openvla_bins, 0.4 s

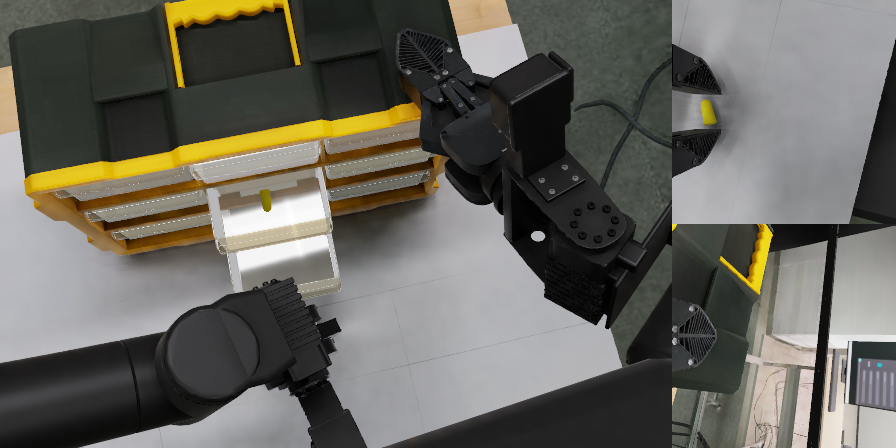R 69 -153 680, -45 -70 56, 87 -48 11, 0. L -43 151 934, 0 22 98, -90 43 -10, 34. Camera 960, 0 -22 -98

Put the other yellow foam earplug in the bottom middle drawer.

128 128 128 128 128 128 0 128 125 114 131 127 130 3
